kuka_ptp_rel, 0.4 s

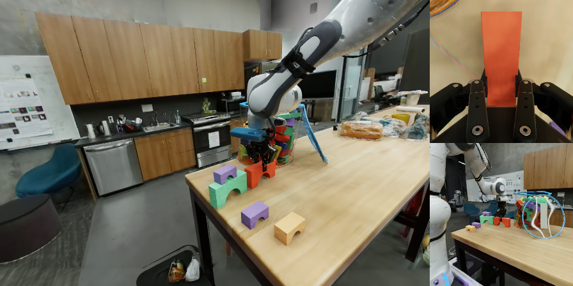R joints -5 10 7 -120 -2 132 90, 570 29 59, -2 1 -100, -100 -6 1, 35. Camera 149 499 364, 81 -51 -29, -55 -83 -9

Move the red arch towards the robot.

PTP_REL {A1 -0.02, A2 -12.51, A3 -0.65, A4 -12.94, A5 2.32, A6 0.64, A7 -0.74}
GRIP(0.3)
